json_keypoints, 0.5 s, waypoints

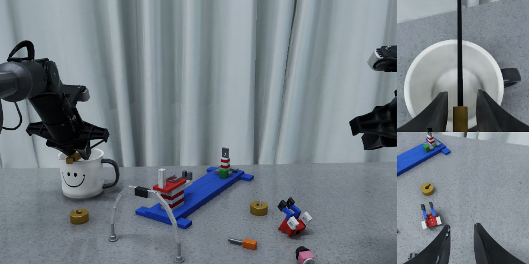R 295 -247 197, 79 19 -58, 23 -97 0, 20. L 544 250 101, 61 -12 -78, -22 -97 -3, 26. Camera -287 31 369, 96 -3 -27, -3 -100 0
{"right": {"points": [199.4, -269.1, 266.8, 290.2, -227.4, 197.3, 299.3, -266.1, 197.4]}, "left": {"points": [469.9, 263.8, 194.4, 538.3, 227.4, 100.0, 548.7, 272.3, 101.4]}}

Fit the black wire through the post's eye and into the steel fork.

{"right": {"points": [199.4, -269.0, 266.8, 290.2, -227.7, 197.3, 299.2, -265.6, 197.4]}, "left": {"points": [470.0, 264.3, 194.4, 540.6, 240.2, 99.9, 545.2, 259.7, 100.4]}}
